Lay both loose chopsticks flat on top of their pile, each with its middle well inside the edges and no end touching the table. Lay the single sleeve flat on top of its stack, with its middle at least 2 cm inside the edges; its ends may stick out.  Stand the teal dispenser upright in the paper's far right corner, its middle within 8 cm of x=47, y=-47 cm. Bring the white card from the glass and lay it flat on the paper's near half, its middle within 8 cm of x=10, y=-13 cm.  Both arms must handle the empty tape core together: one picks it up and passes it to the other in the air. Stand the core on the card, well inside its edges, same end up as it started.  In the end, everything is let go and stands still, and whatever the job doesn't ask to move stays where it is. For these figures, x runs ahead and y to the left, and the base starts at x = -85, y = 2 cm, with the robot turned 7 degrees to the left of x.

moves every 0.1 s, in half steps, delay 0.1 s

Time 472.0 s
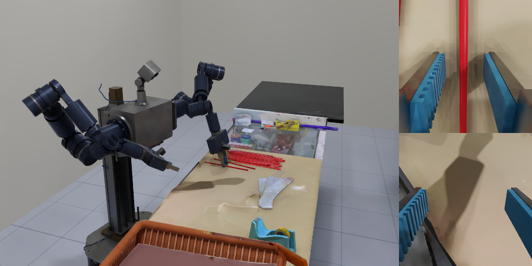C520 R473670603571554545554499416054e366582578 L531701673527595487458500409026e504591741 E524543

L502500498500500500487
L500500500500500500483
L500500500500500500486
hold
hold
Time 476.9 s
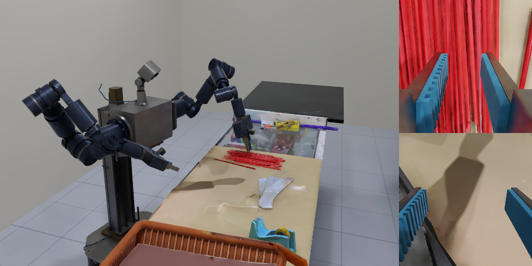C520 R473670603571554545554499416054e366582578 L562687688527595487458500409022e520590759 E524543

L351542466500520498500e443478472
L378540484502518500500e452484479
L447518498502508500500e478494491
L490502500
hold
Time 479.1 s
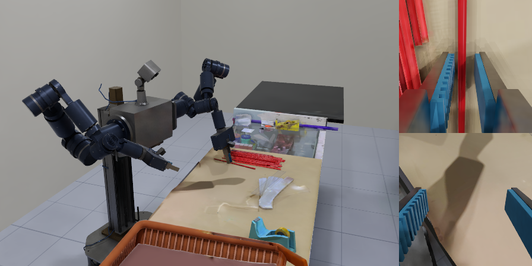C520 R473670603571554545554499416054e366582578 L538701683526595485448501415009e511588751 E524543

hold
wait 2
L500486500
L500472500
L517460504
L531454507
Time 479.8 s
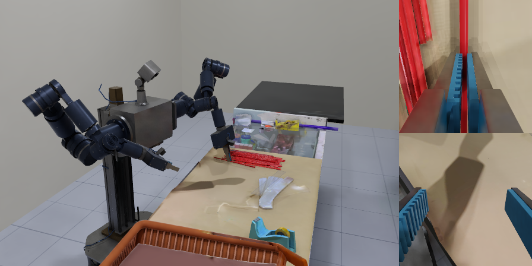C520 R473670603571554545554499416054e366582578 L538698683526595485448501415004e512588753 E524543

L536452509
L534452511
L519472505
L504492501
hold
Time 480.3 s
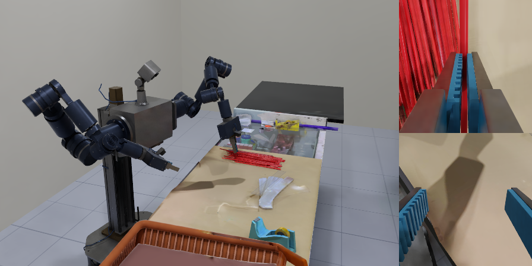C520 R473670603571554545554499416054e366582578 L546687685526595485448500414004e516587760 E524543

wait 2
L529502516498496500498e516504514
L587508556498486500498e545512544
L621520589500480500498e562520563
L593524579500484502498e551520553
L538514535500494502498e522510523
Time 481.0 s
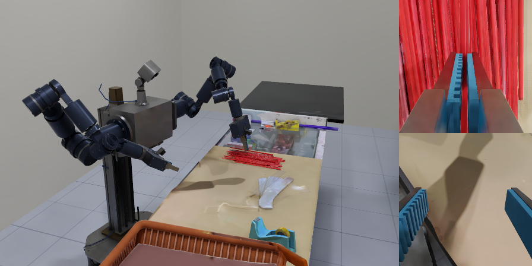C520 R473670603571554545554499416054e366582578 L563690697527595487457500410004e524589768 E524543

L507502505
hold
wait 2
L500514500
L500526502
L500518502
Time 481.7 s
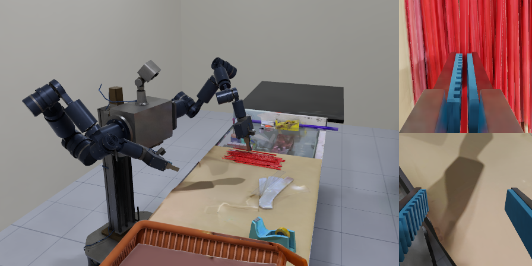C520 R473670603571554545554499416054e366582578 L566692700527595487458500409004e526590770 E524543

L500514500
L500518500
L500514500
L500508500
L500504500500500500514
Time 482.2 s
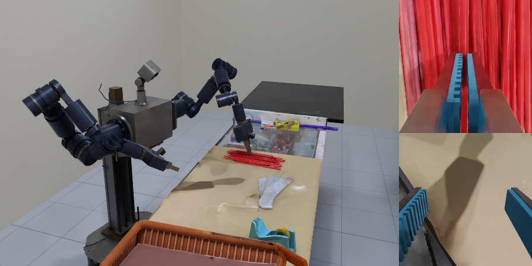C520 R473670603571554545554499416054e366582578 L566696700527596487458500409004e527591769 E524543

L500502500500500500514
hold
hold
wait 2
L500486500
L500472500
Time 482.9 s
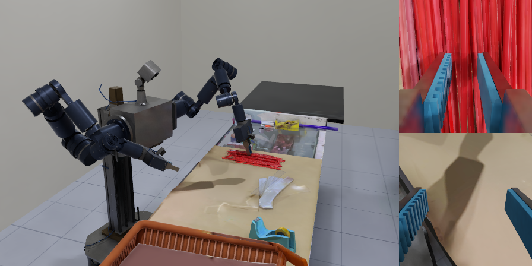C520 R473670603571554545554499416054e366582578 L566697700527596488458500409018e527591769 E524543

L502458516500500500540
L505450534500500500540
L506446540500498498540
L504446540500498500534
L501468522500500500520
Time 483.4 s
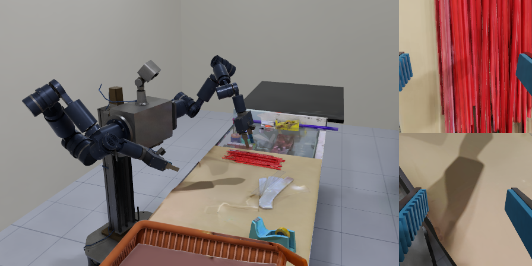C520 R473670603571554545554499416054e366582578 L566685707527595488458501409079e525588777 E524543

L501492506
hold
hold
L500500502500502500500e505504505
L499498508500506502500e515512520
L503496518499510504500e530524538
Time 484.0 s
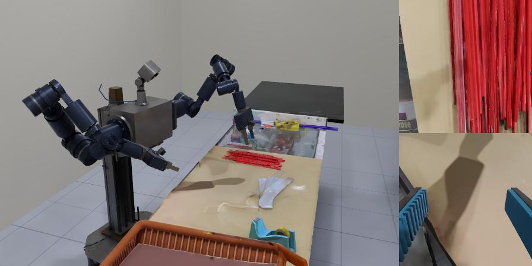C520 R473670603571554545554499416054e366582578 L567682709527595488457500410091e526589782 E524543

L508494529499516506500e541538557
L514492542499518506500e549552571
L523490557499516506500e551566583
L535490574497516505500e549582594
L544496592496512503500e540596605
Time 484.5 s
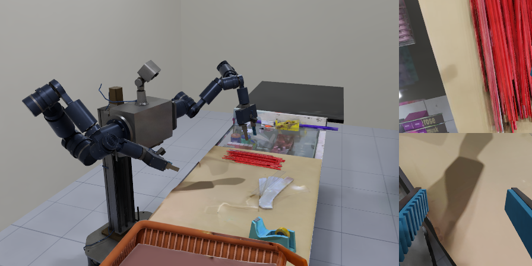C520 R473670603571554545554499416054e366582578 L570680720520597483444498417091e536602799 E524543

L551502612496508501500e526606607
L555510633e511612610
L552518654498496498500e494616606
L542528668500490500500e477616601
L527536676504486501500e463610589
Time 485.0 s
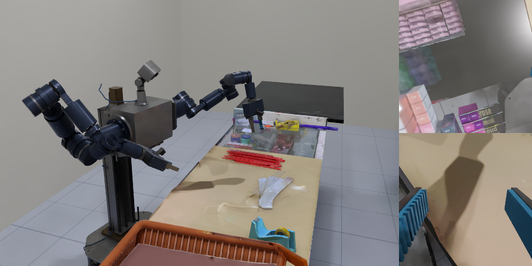C520 R473670603571554545554499416054e366582578 L583681754520596481440496420091e539629826 E524543

L511542678507482503500e450600581
L494542671507482503500e442588570
L481540655505482505500e442576557
L475534629505484505500e448560542
L474526597505486503500e458542529
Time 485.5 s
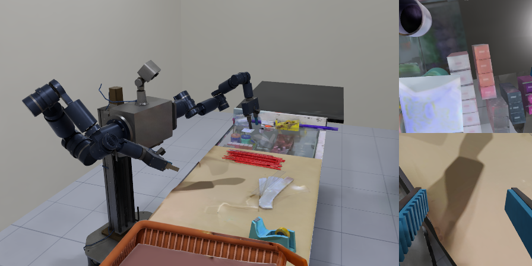C520 R473670603571554545554499416054e366582578 L583691797519598488452499412091e528652844 E524543

L482516555502492502500e474524516
L493506521e491508505
L499502506
hold
hold
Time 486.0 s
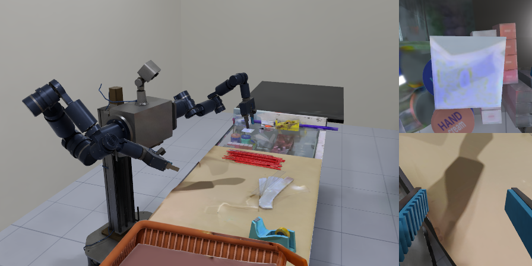C520 R473670603571554545554499416054e366582578 L580694807518598491456499410091e522657848 E524543

hold
L498502502
L496504501
L496504501
L498504500
L496504501
L496504501
L496504503500498500500
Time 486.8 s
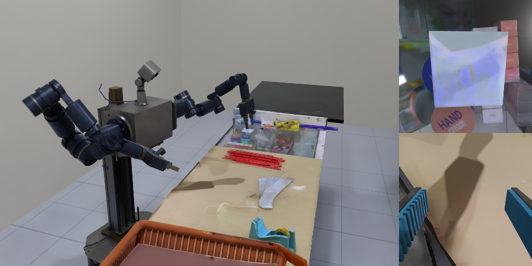C520 R473670603571554545554499416054e366582578 L579695808518598491456500410091e521658849 E524543

L496504503
L496504501
L496504501
L496504501
L496504501
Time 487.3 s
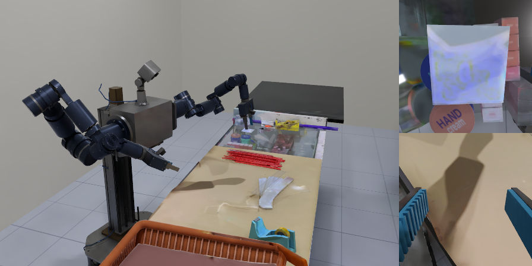C520 R473670603571554545554499416054e366582578 L578696808518598491457500410091e520659849 E524543

L496504501
L496504501
L496504501
L496504501
L496504501
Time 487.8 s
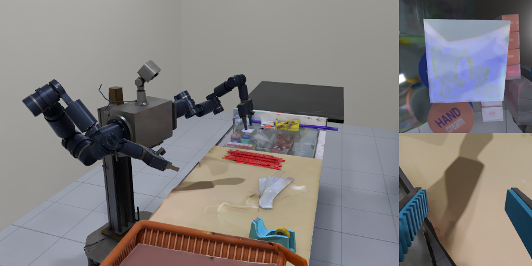C520 R473670603571554545554499416054e366582578 L577697808518598491457500410091e520659850 E524543

L496504503
L498504500
L498504500
hold
L498502500
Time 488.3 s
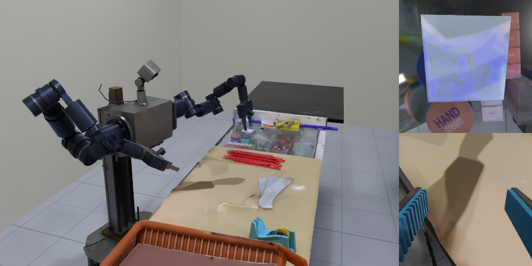C520 R473670603571554545554499416054e366582578 L577698808518598491457500410091e519660850 E524543

L498504500
L500506500
L500506500
L500506500
L500506502
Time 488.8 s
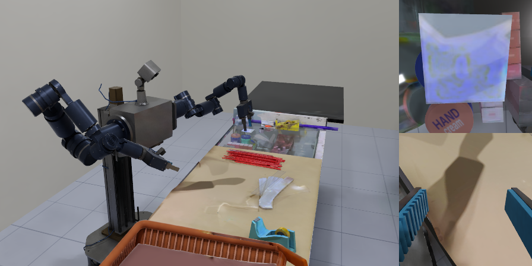C520 R473670603571554545554499416054e366582578 L577699808518598491457500410091e518660850 E524543

L498504502
L498504500
L500506500
L500506500
L500506500
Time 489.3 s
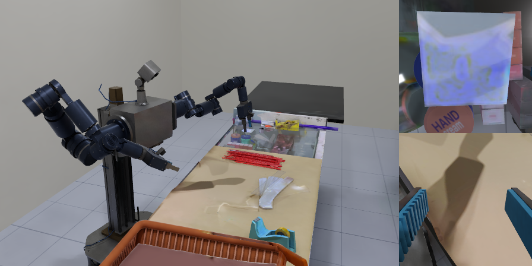C520 R473670603571554545554499416054e366582578 L577700808518598491457500410091e518661851 E524543

L500506500
hold
L500504500500498500493
L500504500500498500494
L498504502
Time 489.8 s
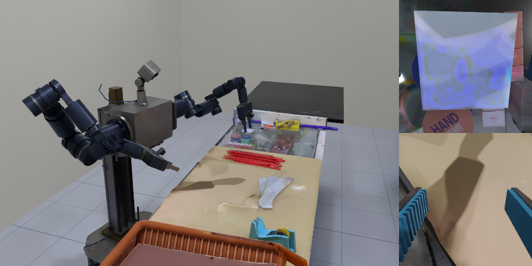C520 R473670603571554545554499416054e366582578 L577701808518598491457500410086e517661851 E524543

L498504500
hold
L500502500
L500504502
L500504502
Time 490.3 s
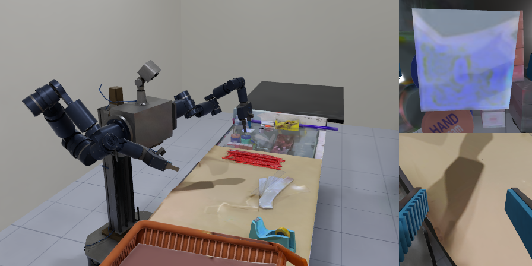C520 R473670603571554545554499416054e366582578 L577701808518598491458500409085e517661851 E524543

L500500500
hold
L500500500
L500498500
hold
L498500500500500500488
L498502500500500500488
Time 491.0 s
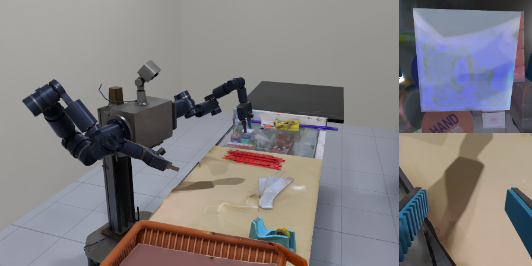C520 R473670603571554545554499416054e366582578 L577701808518598491458500409082e517661851 E524543

L500500500500500500468
L500500500500500500471
L500500500500500500483
L500500500500500500483
L500500500500500500483
L500486500
L500472500
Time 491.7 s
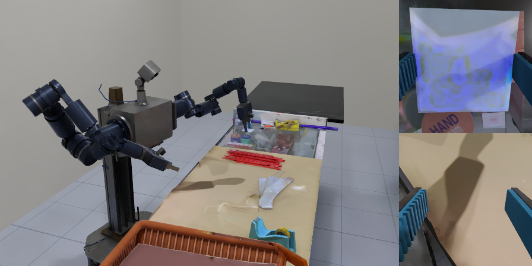C520 R473670603571554545554499416054e366582578 L577701808518598491458500409064e517661851 E524543

L496460484
L489454469
L489452465
L489452465
L493472481
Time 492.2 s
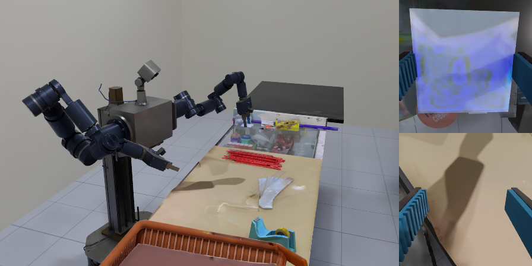C520 R473670603571554545554499416054e366582578 L574690803518598491458500409064e523657848 E524543

L499492494
hold
hold
L502498498500502500490e504496497
L506494485500504502490e511490492
L514488470500508502490e522478485
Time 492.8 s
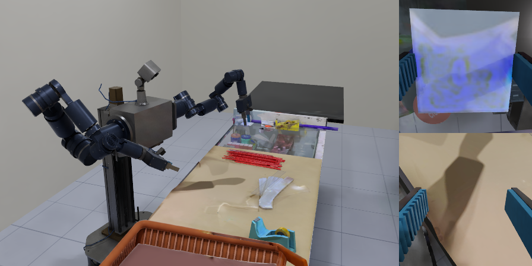C520 R473670603571554545554499416054e366582578 L574687800518598491457500410064e525654846 E524543

L517484453500510500490e529470477
L521478436500512500490e536460468
L523474422500516502490e542452457
L523470408500518502490e547444446
L520470392500520502490e547440436
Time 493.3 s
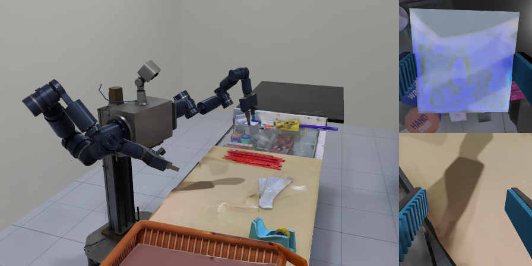C520 R473670603571554545554499416054e366582578 L579682784516598489447499415064e534644837 E524543

L516470378500522502490e547436424
L510472367501522504490e545434412
L503476358501522504490e540434401
L493480347500522502490e532436390
L482484339500520502490e524438379
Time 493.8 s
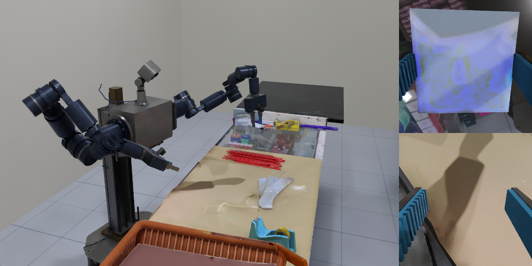C520 R473670603571554545554499416054e366582578 L582674750510599487432497427064e545627815 E524543

L471490334502520502490e513442371
L461498332502520500490e502448364
L450506331500520500490e489458362
L440512331500520500490e479466360
L431518334500520498490e467474359
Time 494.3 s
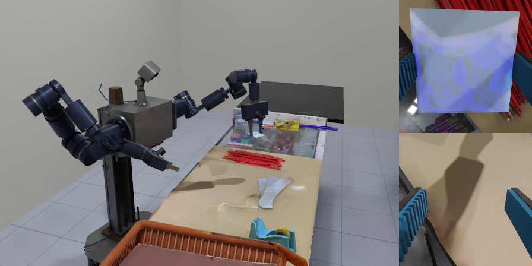C520 R473670603571554545554499416054e366582578 L573673706507599485420497441064e546613780 E524543

L421524340499518496490e455482365
L414530347497518496490e446490371
L408534356497518496490e439500378
L403536367497516496490e432508387
L399540378497516496490e430512399
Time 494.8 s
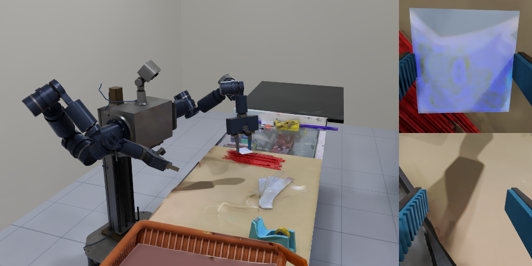C520 R473670603571554545554499416054e366582578 L551680665508598482411498454064e533610746 E524543

L400540390495516495490e428516412
L403540403495516495490e432518425
L409538417495514497490e436522435
L417536432495512497490e441522446
L427530444496510499490e449518459
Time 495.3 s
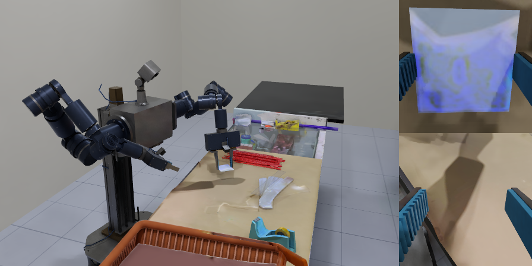C520 R473670603571554545554499416054e366582578 L526690638508597477406500467064e516615725 E524543

L439524457498508498490e457518468
L455518470498506498490e468514478
L475512484e484506490
L491504493e493502497
hold
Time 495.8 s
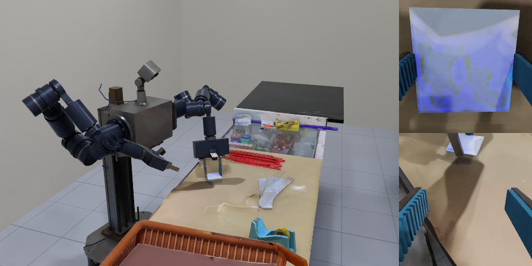C520 R473670603571554545554499416054e366582578 L515694630508596474404501472064e507618718 E524543

hold
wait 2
L500512500
L500524500
L500520500
L502516500
